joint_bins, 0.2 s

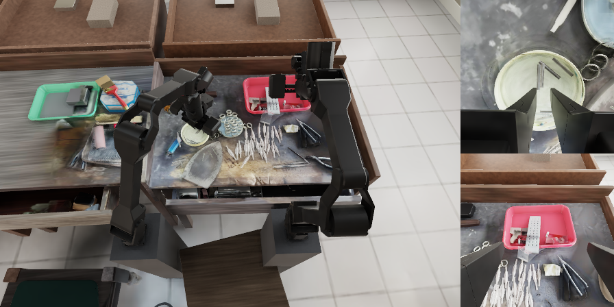R joints 0 71 73 -44 0 0, 357 -252 272, 75 -1 -66, -1 -100 0, 86. L joints -26 125 99 -64 0 10, 376 66 36, 1 0 -100, -59 -80 -1, 14. Camera -183 -35 836, 49 -2 -87, -4 -100 0

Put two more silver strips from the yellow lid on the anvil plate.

128 128 128 128 128 128 255 129 128 128 128 128 133 41
